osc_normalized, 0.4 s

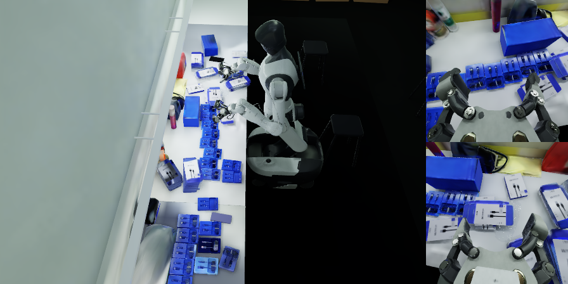R 461 -244 204, 81 13 -57, 16 -99 0, 120. L 464 246 226, 82 -13 -56, -14 -99 2, 120. Camera 324 2261 2208, 5 -66 -75, -100 -7 -1

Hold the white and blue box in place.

[0.000, 0.000, 0.000, 0.000, 0.000, 0.000, -1.00, -0.100, -0.203, -0.143, 0.099, 0.066, -0.298, -1.00]
